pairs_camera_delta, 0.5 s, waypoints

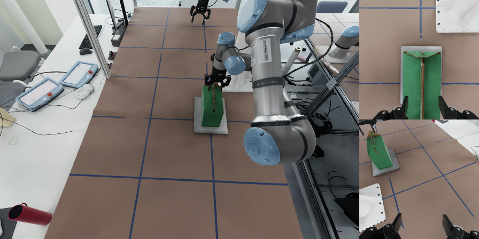R 128 -691 1332, -24 87 42, -88 -38 28, 83. L 203 -174 1061, 0 58 82, 100 5 -3, 64. Camera 1013, -1 -58 -82

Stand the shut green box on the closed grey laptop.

R: position x=-1 y=-3 z=-3 rotation rx=+0.0 ry=-0.1 rz=+0.1 grip=+5 | L: position x=+0 y=-18 z=-26 rotation rx=-0.1 ry=+0.1 rz=-0.1 grip=+24
